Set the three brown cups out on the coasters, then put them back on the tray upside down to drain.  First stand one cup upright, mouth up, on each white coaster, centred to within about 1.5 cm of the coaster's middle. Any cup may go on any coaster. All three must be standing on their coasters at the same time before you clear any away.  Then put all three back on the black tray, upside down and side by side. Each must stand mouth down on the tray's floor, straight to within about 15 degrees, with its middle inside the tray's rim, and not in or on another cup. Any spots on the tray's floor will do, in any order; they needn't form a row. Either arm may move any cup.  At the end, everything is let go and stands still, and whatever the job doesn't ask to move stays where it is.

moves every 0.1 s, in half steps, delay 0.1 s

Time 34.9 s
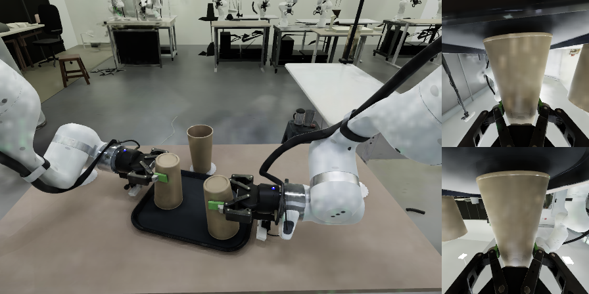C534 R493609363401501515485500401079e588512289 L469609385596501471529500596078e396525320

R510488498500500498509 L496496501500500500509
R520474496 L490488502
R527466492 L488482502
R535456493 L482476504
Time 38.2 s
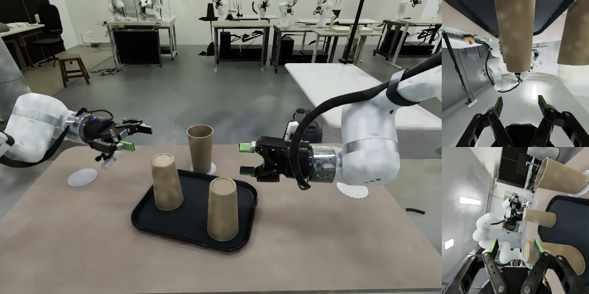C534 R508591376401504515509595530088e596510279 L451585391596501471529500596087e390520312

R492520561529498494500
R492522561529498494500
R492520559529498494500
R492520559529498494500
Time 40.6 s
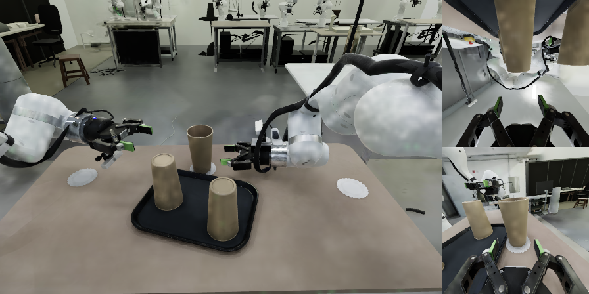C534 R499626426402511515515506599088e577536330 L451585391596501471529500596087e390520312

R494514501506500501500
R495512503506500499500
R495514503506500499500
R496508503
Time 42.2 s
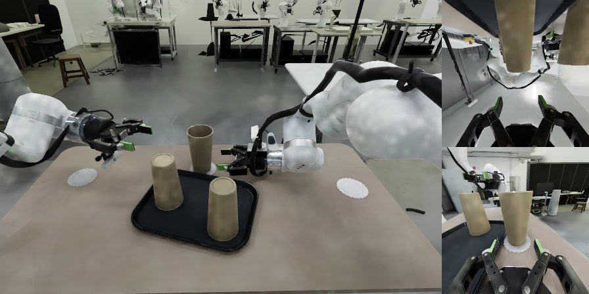C534 R494630426402511515515501599088e574540332 L451585391596501471529500596087e390520312

R441518510
R441512510
R449502510
R455502511
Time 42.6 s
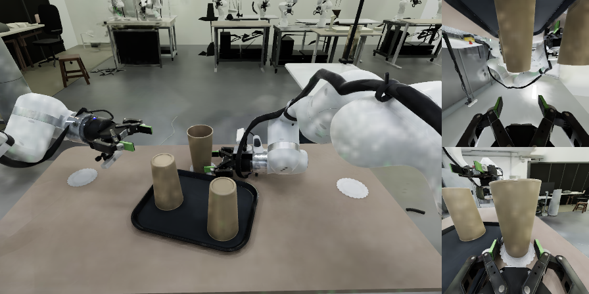C534 R481633428402511515515500599088e570544334 L451585391596501471529500596087e390520312

R471500508
R480502504
R492500502500500500460
R498500502500500500460
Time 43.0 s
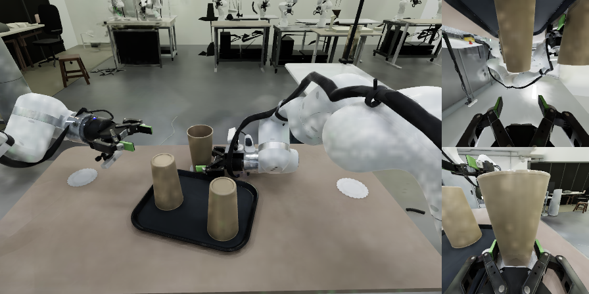C534 R477633429402511515515500599084e568546335 L451585391596501471529500596087e390520312

R500500502500500500460
R500500500500500500460
R500486500500500500460
R500474500500500500460
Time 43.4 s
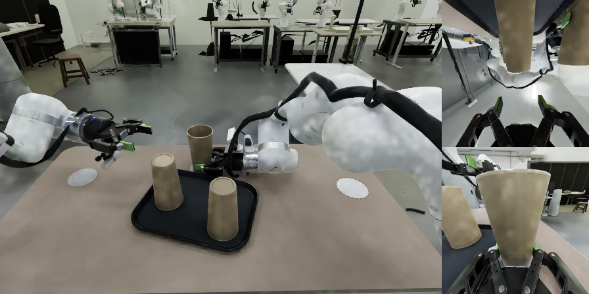C534 R477633429402511515515500599071e568545334 L451585391596501471529500596087e390520312

R500446500490500502460
R501430496482502504490
R501422496473502506490
R503422495465502507490
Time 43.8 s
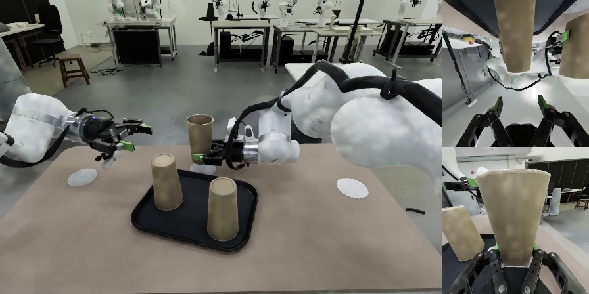C534 R476622430402509515516510598071e569540331 L451585391596501471529500596087e390520312

R501424496463502508490
R502422498463502508490
R501432494469502506490
R503444495475502505490
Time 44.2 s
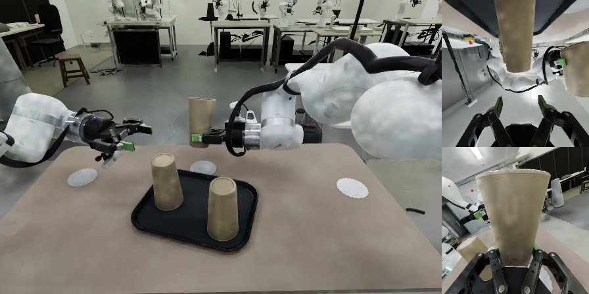C534 R476603430401507515517540590071e573534326 L451585391596501471529500596087e390520312

R503474495486500501490
R501492496
hold
hold
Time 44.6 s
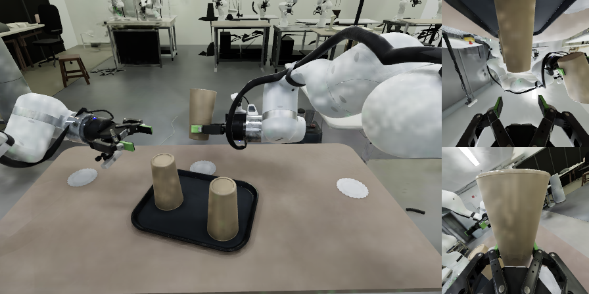C534 R477600429401507515517545587071e574531324 L451585391596501471529500596087e390520312

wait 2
R500500500456502507490
R500500500411506514490
R500500502399506515490
R500498500401506514490
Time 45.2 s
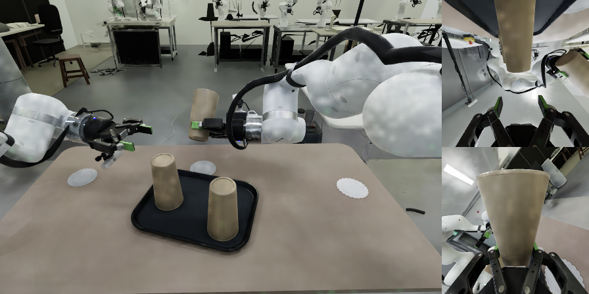C534 R477600429401507515514585551071e575532325 L451585391596501471529500596087e390520312

R500498500401506514490
R500500500401506514490
R500500500401506514490
R500500500401506514490
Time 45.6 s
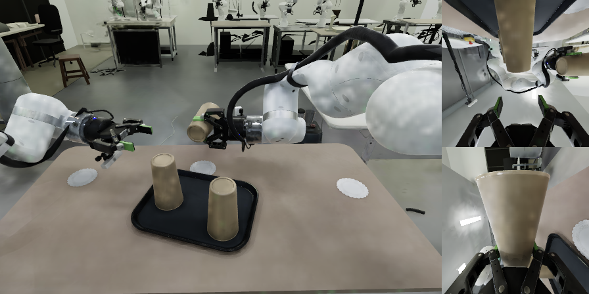C534 R477600429401507515503597476071e576532325 L451585391596501471529500596087e390520312

R500500500401506514490
R500500500401506514490
R506500491440504508490
R510498480480500502490
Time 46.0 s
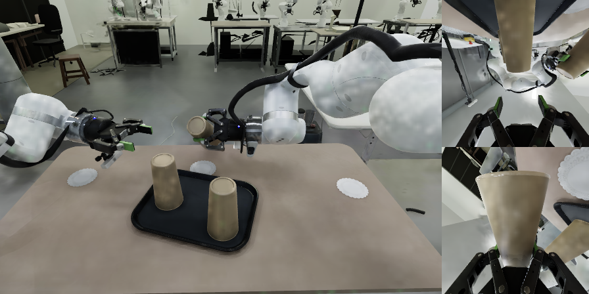C534 R477600429401507515493563423071e578531325 L451585391596501471529500596087e390520312

R524496458482498504490
R531494445476496505490
R539496439475496505490
R537494439473496506490
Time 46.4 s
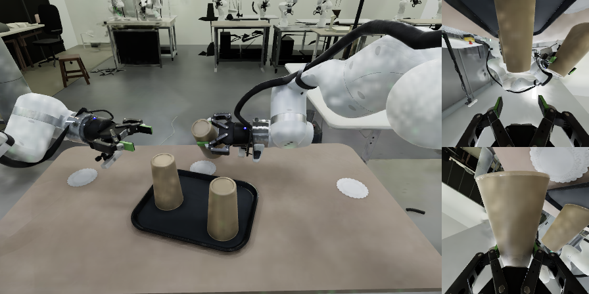C534 R483600419401506512493550413071e581527320 L451585391596501471529500596087e390520312

R534496438473494506490
R534496438473494506490
R537494439472496504490
R535494440472496504490
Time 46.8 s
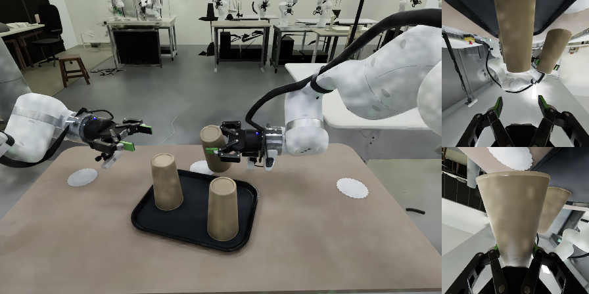C534 R490599407400504507494530405071e584522314 L451585391596501471529500596087e390520312

R534494438472496504490
R535496440474494503490
R535506442474494503490
R533510444474496503490
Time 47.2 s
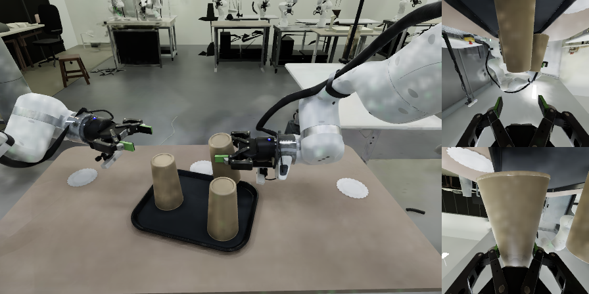C534 R496599394400503503498509400071e587518308 L451585391596501471529500596087e390520312

R525526460482498504490
R517534474490498502490
R506534491
R502532498
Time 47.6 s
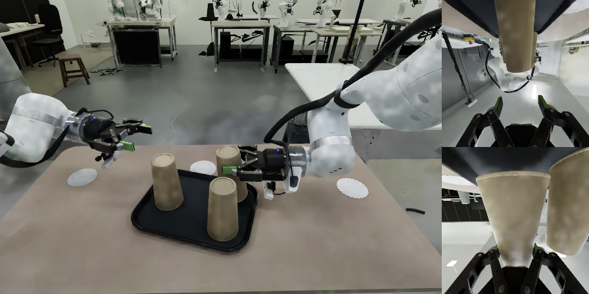C534 R500606388400502501499500400071e588518307 L451585391596501471529500596087e390520312

R500520502
R500514502
R500506502
hold
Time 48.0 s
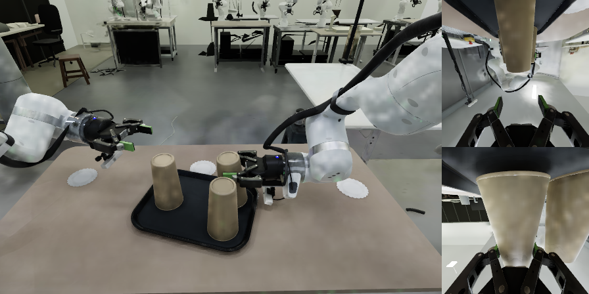C534 R500609388400502501499500400071e588519310 L451585391596501471529500596087e390520312

R500500502500500500516
R500502500500500500516
R506494501500500500516
R510488500500500500509
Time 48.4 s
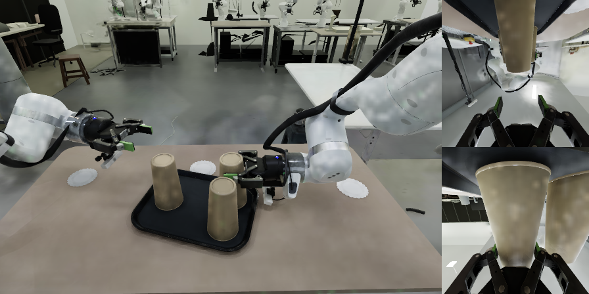C534 R500609389400502501499500400087e588519310 L451585391596501471529500596087e390520312

R520474498
R526464497
R534454495
R538452494
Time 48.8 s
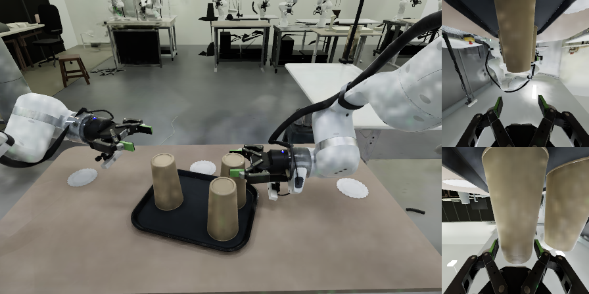C534 R505602389400502501499500400087e590517305 L451585391596501471529500596087e390520312

R540452494
R540452496
R538452496
R536454497
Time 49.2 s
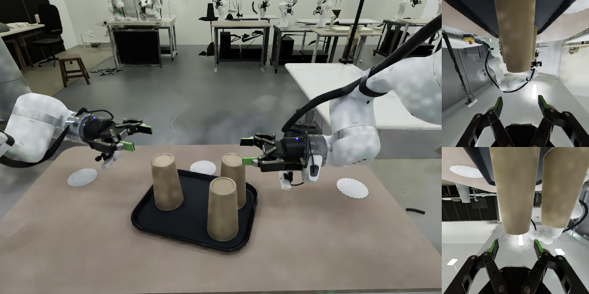C534 R513592389400501501499500400087e592514298 L451585391596501471529500596087e390520312

R530462496
R524470495
R511486496
R505498497
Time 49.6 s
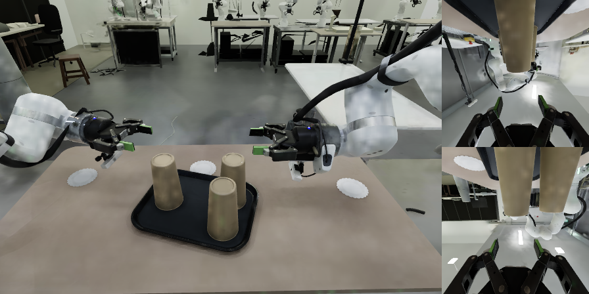C534 R518585389400502501499500400087e594512293 L451585391596501471529500596087e390520312

R500502498
R500502498
hold
hold
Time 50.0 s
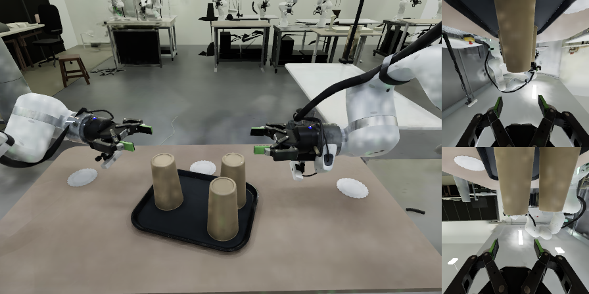C534 R518585388400502501499500400087e594512293 L451585391596501471529500596087e390520312

hold
hold
hold
hold
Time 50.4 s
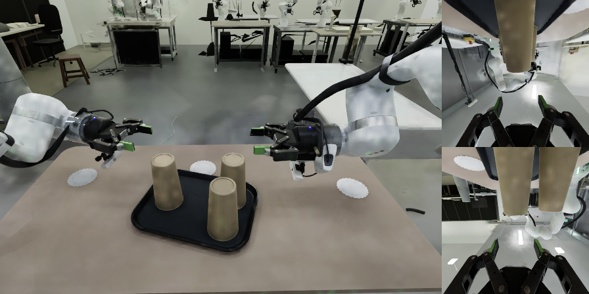C534 R518585388400502501499500400087e594512293 L451585391596501471529500596087e390520312

hold
hold
hold
hold
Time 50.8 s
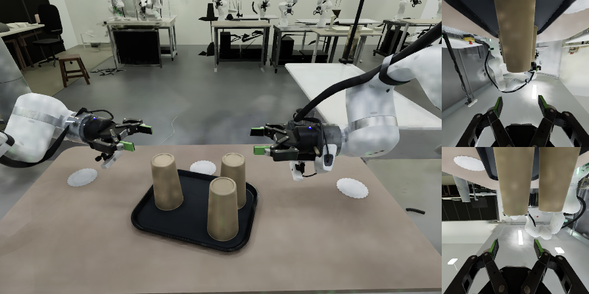C534 R518586388400502501499500400087e594512293 L451585391596501471529500596087e390520312

hold
hold
hold
hold
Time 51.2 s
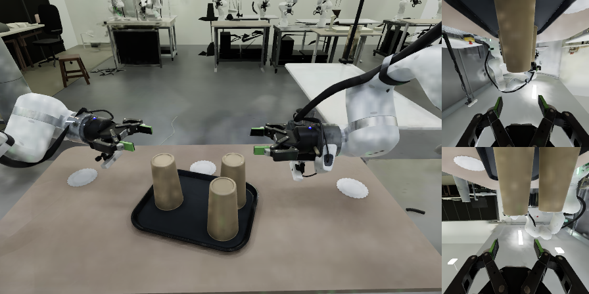C534 R518586388400502501499500400087e594512293 L451585391596501471529500596087e390520312

done
